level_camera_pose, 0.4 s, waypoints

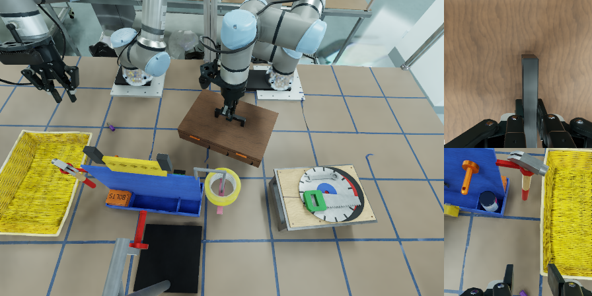R -445 499 435, 4 94 -34, -100 0 -10, 39. L 58 568 443, 2 100 -1, 39 0 92, 15. Camera 813, 5 87 49, 100 -5 0
R389625359504594466400500490039 L514642361502600499539500592015

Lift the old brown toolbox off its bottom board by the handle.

L492667402500600500550500587000
